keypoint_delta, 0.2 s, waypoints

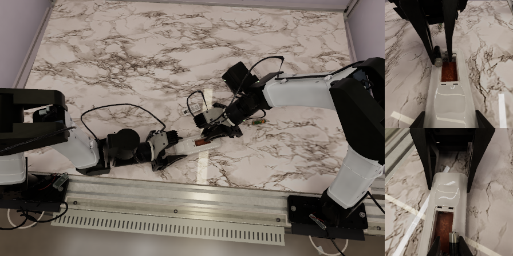R 40 683 285, -68 67 -30, -37 3 93, 20. L -35 702 255, 89 37 26, 25 5 -97, 51. Camera 716, 0 91 41, 100 0 0

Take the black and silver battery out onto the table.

R494486511480500534481480522 L494502511484495568495504486
